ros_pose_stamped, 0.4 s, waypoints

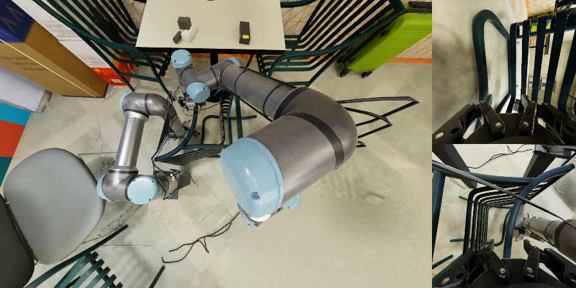R 451 139 584, -9 2 -100, -12 99 3, 75. L 428 184 122, -20 -89 -42, -3 -42 91, 75. Camera 76 -3 1250, 23 1 -97, 2 -100 -1
right_pose: {position: {x: 0.4514, y: 0.1390, z: 0.5837}, orientation: {x: 0.063, y: -0.997, z: -0.011, w: 0.046}}
right_gripper: {position: 0.0754}
left_pose: {position: {x: 0.4281, y: 0.1841, z: 0.1220}, orientation: {x: 0.839, y: -0.065, z: -0.078, w: 0.534}}
left_gripper: {position: 0.0750}

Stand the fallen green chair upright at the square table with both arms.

right_pose: {position: {x: 0.4234, y: 0.1466, z: 0.5567}, orientation: {x: -0.048, y: -0.997, z: 0.002, w: 0.057}}
right_gripper: {position: 0.0748}
left_pose: {position: {x: 0.4282, y: 0.1841, z: 0.1221}, orientation: {x: 0.839, y: -0.065, z: -0.077, w: 0.534}}
left_gripper: {position: 0.0747}
